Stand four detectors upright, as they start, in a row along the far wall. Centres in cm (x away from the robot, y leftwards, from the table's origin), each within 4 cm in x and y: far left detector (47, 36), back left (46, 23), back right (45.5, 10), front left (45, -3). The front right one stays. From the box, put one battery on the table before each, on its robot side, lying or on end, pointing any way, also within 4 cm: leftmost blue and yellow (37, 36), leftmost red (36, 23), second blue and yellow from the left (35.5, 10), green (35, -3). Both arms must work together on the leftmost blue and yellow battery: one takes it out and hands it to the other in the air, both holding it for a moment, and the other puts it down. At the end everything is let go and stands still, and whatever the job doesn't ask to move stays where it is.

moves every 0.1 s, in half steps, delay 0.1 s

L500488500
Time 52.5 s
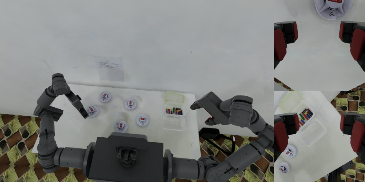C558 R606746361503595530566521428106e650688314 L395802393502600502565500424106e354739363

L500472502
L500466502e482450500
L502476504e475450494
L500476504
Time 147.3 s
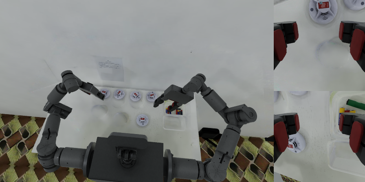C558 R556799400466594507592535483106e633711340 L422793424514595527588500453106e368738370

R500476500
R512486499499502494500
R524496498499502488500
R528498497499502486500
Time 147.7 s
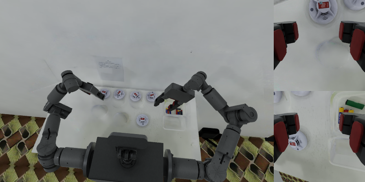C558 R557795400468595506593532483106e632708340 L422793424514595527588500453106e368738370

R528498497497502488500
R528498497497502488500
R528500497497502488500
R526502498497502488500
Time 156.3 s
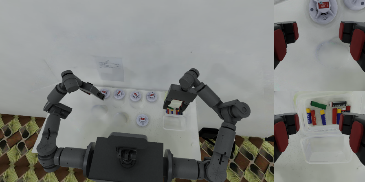C558 R576797397495600501598505480106e623703344 L422793424514595527588500453106e368738370

R504502500500502498500
R506500499
R506500499500502498500
R504502500
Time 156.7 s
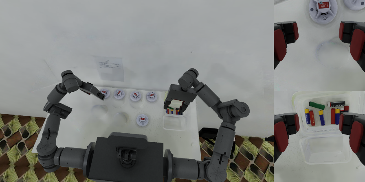C558 R577798397497600501598504479106e622703344 L422793424514595527588500453106e368738370

R504502502500502498500
R504500502
R506500499500502496500
R506502499
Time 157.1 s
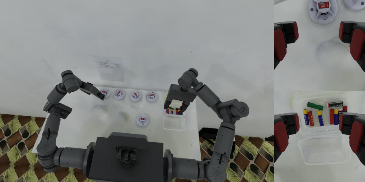C558 R578798397498600501597502478106e621703344 L422793424514595527588500453106e368738370

hold
hold
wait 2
R500500500500500500460
R500500500500500500460
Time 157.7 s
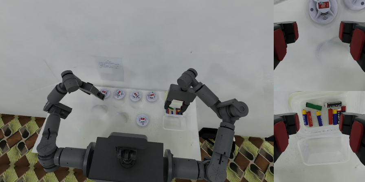C558 R579798397499600501597501477075e621703344 L422793424514595527588500453106e368738370

R500500500500500500478
R500500500500500500461
R500500500500500500518
hold
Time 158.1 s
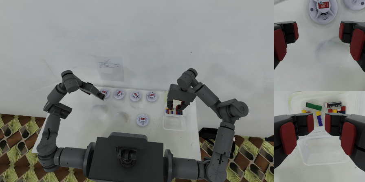C558 R579798397499600501597501477032e621703344 L422793424514595527588500453106e368738370

hold
R500500500500500500514
hold
R500500500500500500510
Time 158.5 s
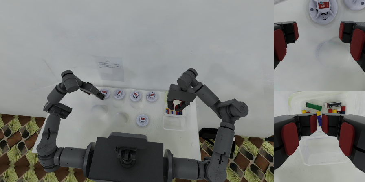C558 R579798397499600501597501477026e621703344 L422793424514595527588500453106e368738370

hold
hold
R500500500500500500516
hold
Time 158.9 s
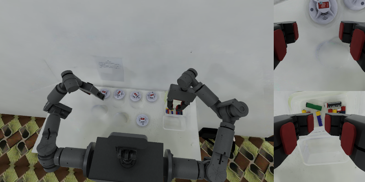C558 R579798397499600501597501477032e621703344 L422793424514595527588500453106e368738370

hold
R500500500500500500514
hold
R500500500500500500510
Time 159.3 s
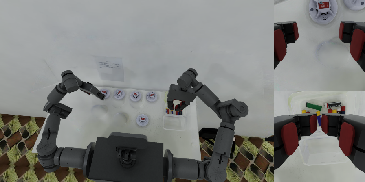C558 R579798397499600501597501477026e621703344 L422793424514595527588500453106e368738370

hold
hold
R500500500500500500514
hold
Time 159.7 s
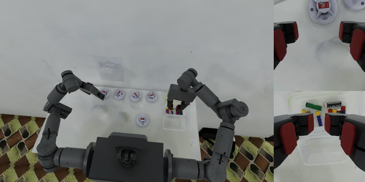C558 R579798397499600501597501477032e621703344 L422793424514595527588500453106e368738370

hold
R500500500500500500515
hold
R500500500500500500510
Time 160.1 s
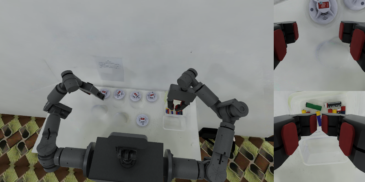C558 R579798397499600501597501477026e621703344 L422793424514595527588500453106e368738370

hold
hold
R500500500500500500519
hold
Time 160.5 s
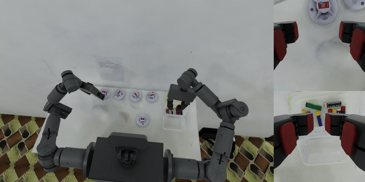C558 R579798397499600501597501477032e621703344 L422793424514595527588500453106e368738370

hold
R500500500500500500516
hold
R500500500500500500508
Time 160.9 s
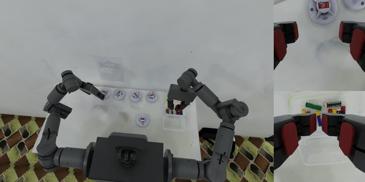C558 R579798397499600501597501477026e621703344 L422793424514595527588500453106e368738370

hold
hold
R498500500500500500514
hold
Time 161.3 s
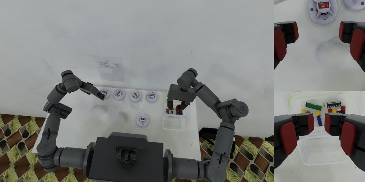C558 R579798397499600501597501477034e621703344 L422793424514595527588500453106e368738370

hold
R500500500500500500513
hold
hold
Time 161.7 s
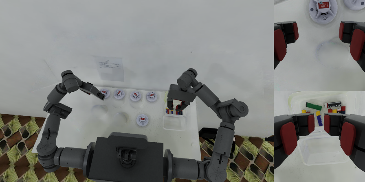C558 R579798397499600501597501477020e621703344 L422793424514595527588500453106e368738370

R500500500500500500522
hold
R500512500500494500508
R500524498500486500512
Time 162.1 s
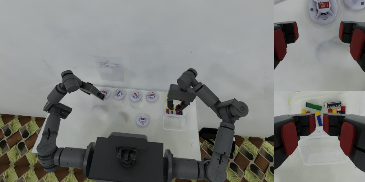C558 R579798397499600501598501478030e621703344 L422793424514595527588500453106e368738370

R500526498500484500500
R500524498500486500514
R498524498500486500500
R498522498500486500500
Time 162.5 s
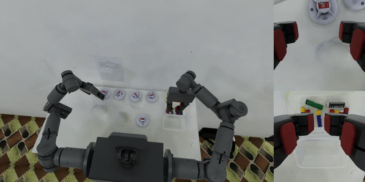C558 R578804396500600501599501488021e622705345 L422793424514595527588500453106e368738370

R500518500500488500523
R500516500
R500516500500500500508
R500512500500500500513
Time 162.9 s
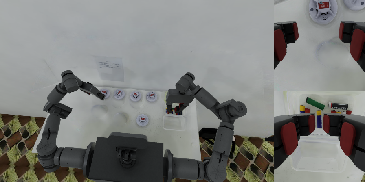C558 R578807396500600501600500495031e622707345 L422793424514595527588500453106e368738370

R500512500
R500512500500500500512
R500512500
R500508500
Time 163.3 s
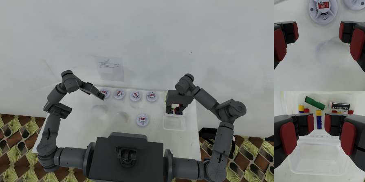C558 R578810396500600500600500495022e623709345 L422793424514595527588500453106e368738370

R500506502500500500514
R500508500
R500508500
R500506500500500500523
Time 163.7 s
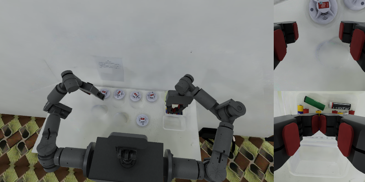C558 R578811396500600500600500495021e623710345 L422793424514595527588500453106e368738370

R500506500
R500506500500500500512
R500506500
R502506500
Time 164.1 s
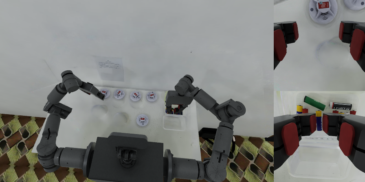C558 R578812396500600500600500495027e623710345 L422793424514595527588500453106e368738370

R500504502
R500506500
R500506500
R500504500
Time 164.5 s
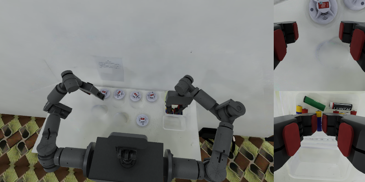C558 R578813397499600501600501495028e623711345 L422793424514595527588500453106e368738370

R500504500
R500504500
R500506500
R500506500
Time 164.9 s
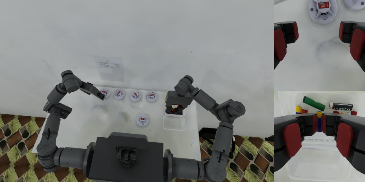C558 R578814397500600501600501495027e623711345 L422793424514595527588500453106e368738370

R500504500
R500504500
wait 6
R500502500500500500495
R500504500500500500495
R500504500500500500489
R508502499500500500491
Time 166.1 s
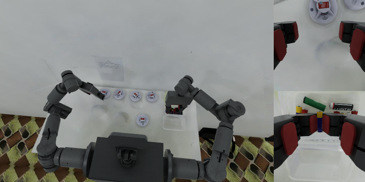C558 R578814397499600501600501494015e623711345 L422793424514595527588500453106e368738370

R504498498500500500492
R500500500500500500496
R500500500
R504504498
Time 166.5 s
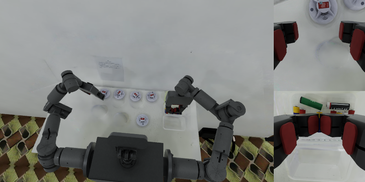C558 R578814397499600501600501495002e624711345 L422793424514595527588500453106e368738370

R504502500500500498505
hold
hold
hold
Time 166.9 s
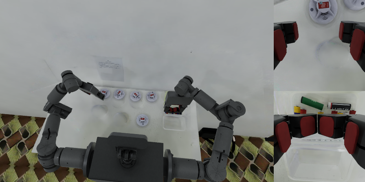C558 R578814397500600501600501495001e624711345 L422793424514595527588500453106e368738370

R500488500
R500476500
R502472500
R500470500
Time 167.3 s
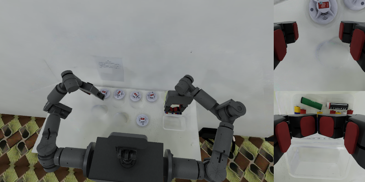C558 R578811397500600501600500495001e623710345 L422793424514595527588500453106e368738370

R500474500
R500474500498502500500
R502472500
R502472498
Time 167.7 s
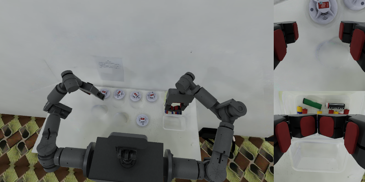C558 R578806397500600501600500494001e622707345 L422793424514595527588500453106e368738370

R500472498
R500470500
R500470500
R502470500
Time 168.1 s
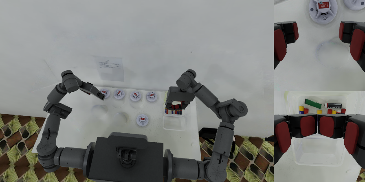C558 R579800397500600500600500494001e621704345 L422793424514595527588500453106e368738370

R500478500
R500490500
hold
hold
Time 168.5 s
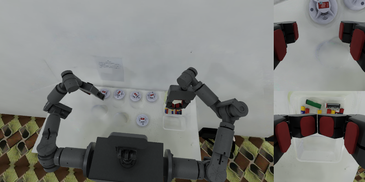C558 R579796397500600501600500494001e620702344 L422793424514595527588500453106e368738370

hold
R500502502500508500540
R502504502500516500540
R502504502500516500540
R502504502500510500540
R500504502500508500540
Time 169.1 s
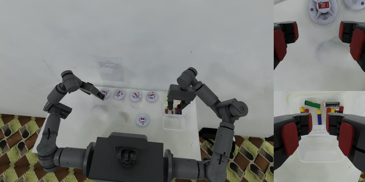C558 R579796397500600500599500485066e620702344 L422793424514595527588500453106e368738370

R500504502500508500530
R500504502500506500514
R500504502500506500500
R502506502500506500500
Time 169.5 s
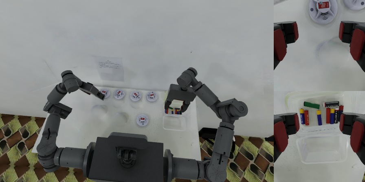C558 R579797397500600500598500480106e620703345 L422793424514595527588500453106e368738370

R502506502500506500500
hold
hold
hold
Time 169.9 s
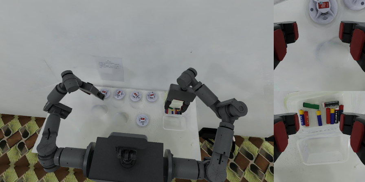C558 R579798397500600500597500477106e620703345 L422793424514595527588500453106e368738370

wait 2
R488498499501498506500
R476498498503494512500
R472498499503492514500
R472498501501490514500
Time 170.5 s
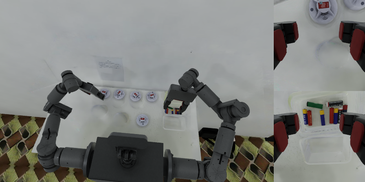C558 R576798397495600501598505480106e623704344 L422793424514595527588500453106e368738370

R482498502501494508500
R482498500501496508500
R476498498501492512500
R472498499504490516500
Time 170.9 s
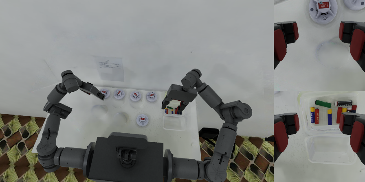C558 R572797397487599502598513485106e626705343 L422793424514595527588500453106e368738370

R472498501504492516500
R480500500501494510500
R486510499501496506500
R486522499501496506500
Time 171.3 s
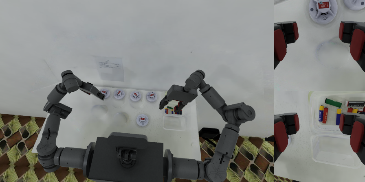C558 R567798397478598502597522491106e630707341 L422793424514595527588500453106e368738370

R488526499501496506500
R490524499501496506500
R494526501
R498528500
